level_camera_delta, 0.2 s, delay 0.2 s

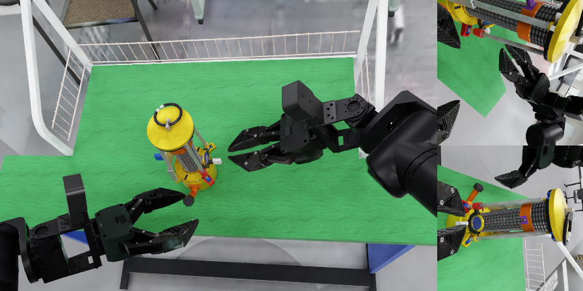R -95 742 303, -89 46 2, 6 7 100, 14. L -164 728 197, 87 34 35, 48 -44 -76, 74. Camera 874, -15 91 39, 99 16 0

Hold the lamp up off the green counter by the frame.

R528465484497514523501 L454484531516518501501
